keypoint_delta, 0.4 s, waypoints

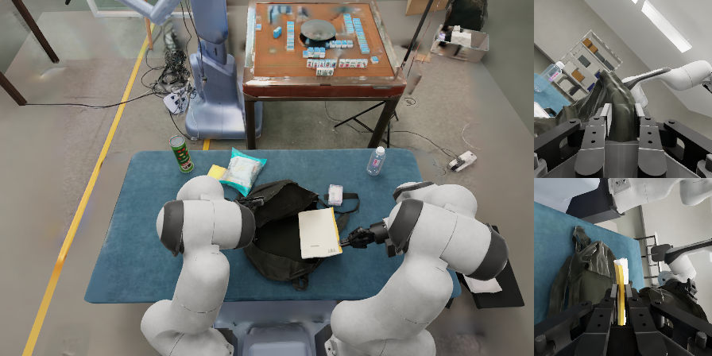R 278 1075 407, -94 30 -18, -32 -94 13, 7. L -34 978 529, 97 -22 10, -9 -69 -72, 26. Camera 1226, 0 84 54, 100 0 0

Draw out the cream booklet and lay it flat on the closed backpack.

R563482503502502501505515495 L500500500502518518498483482
